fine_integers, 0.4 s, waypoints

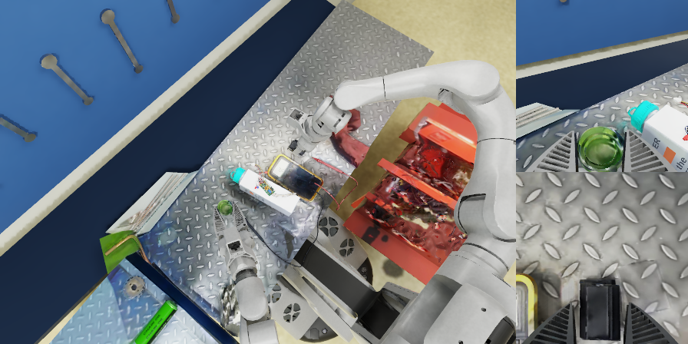R 494 -259 36, 17 1 -99, 12 -99 1, 52. L 508 98 147, 77 -40 -50, -46 -89 1, 48. Camera 306 162 1164, 20 -21 -96, -73 -68 0
49434,-25937,3551,31234,1900,2689,5202,50769,9839,14724,24545,-5860,14180,4764

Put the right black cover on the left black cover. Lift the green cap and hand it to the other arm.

49521,-26027,4323,31246,1907,2716,5244,49453,5223,14904,23616,-7515,13749,3621
